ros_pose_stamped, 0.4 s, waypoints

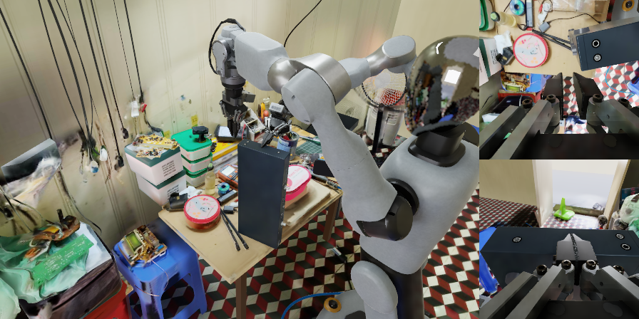R 423 160 426, -27 92 -27, 96 29 3, 1. L 508 208 452, 4 -3 -100, -100 -8 -4, 14. Camera -186 832 1023, 59 -55 -59, -68 -73 0
right_pose: {position: {x: 0.4228, y: 0.1604, z: 0.4258}, orientation: {x: -0.467, y: -0.645, z: -0.370, w: 0.479}}
right_gripper: {position: 0.0009}
left_pose: {position: {x: 0.5076, y: 0.2083, z: 0.4521}, orientation: {x: -0.735, y: 0.678, z: -0.025, w: 0.004}}
left_gripper: {position: 0.0144}

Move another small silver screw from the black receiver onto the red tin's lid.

right_pose: {position: {x: 0.4202, y: 0.1548, z: 0.4052}, orientation: {x: -0.479, y: -0.649, z: -0.352, w: 0.475}}
right_gripper: {position: 0.0018}
left_pose: {position: {x: 0.4732, y: 0.1913, z: 0.4390}, orientation: {x: -0.735, y: 0.678, z: -0.005, w: 0.001}}
